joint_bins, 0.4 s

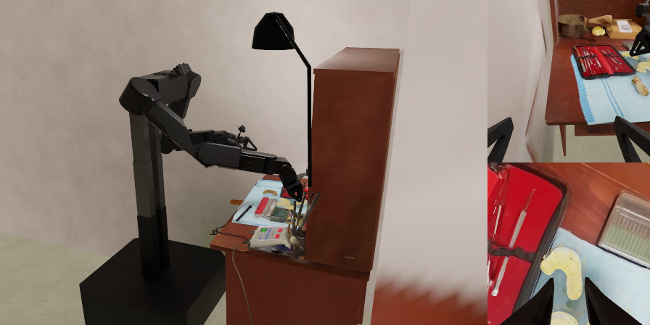R joints -52 -5 35 -30 -24 9 54, 634 0 27, 37 23 -90, 51 -86 -1, 31. L joints -22 -6 3 123 5 1 -31, 333 241 124, 93 3 -35, 2 -100 -2, 100. Camera 1010 -1656 804, -33 88 -34, 93 35 0

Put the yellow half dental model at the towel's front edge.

126 126 129 140 129 131 119 82 128 128 128 128 128 128 128 253
